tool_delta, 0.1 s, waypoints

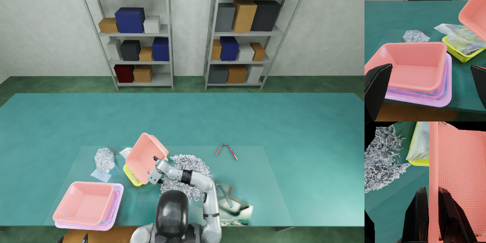R -120 800 388, -21 87 45, -80 -42 43, 9. L -421 763 66, -12 27 96, 99 6 10, 82. Camera 1082, 0 75 66, 100 0 0

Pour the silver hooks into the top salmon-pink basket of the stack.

R500501499499500500491 L500499500500500500500
